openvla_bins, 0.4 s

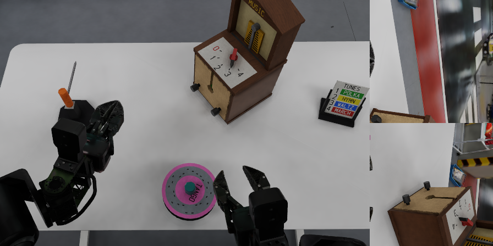R 101 101 688, -16 -55 82, 98 -19 6, 41. L -156 -39 759, 25 -69 68, 96 26 -9, 0. Camera 858, -1 -44 -90

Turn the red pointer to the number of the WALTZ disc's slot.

128 128 128 128 128 128 113 88 150 124 144 126 112 0
